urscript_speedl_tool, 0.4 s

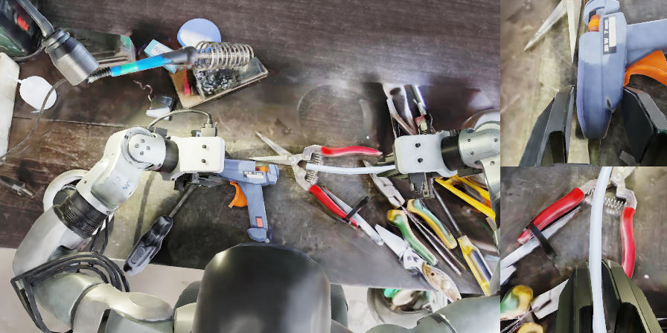R 202 827 136, -70 71 -8, -10 1 99, 9. L -42 862 142, 72 70 -5, -7 0 -100, 34. Camera 885, 0 99 17, 100 0 0

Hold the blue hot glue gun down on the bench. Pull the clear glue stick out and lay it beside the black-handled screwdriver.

speedl(in_tool([0.000, 0.000, 0.000, 0.00, 0.00, 0.00]), a=5) # right
rq_move(255) # right
speedl(in_tool([-0.012, -0.002, -0.001, 0.01, -0.02, -0.04]), a=5) # left
rq_move(111) # left
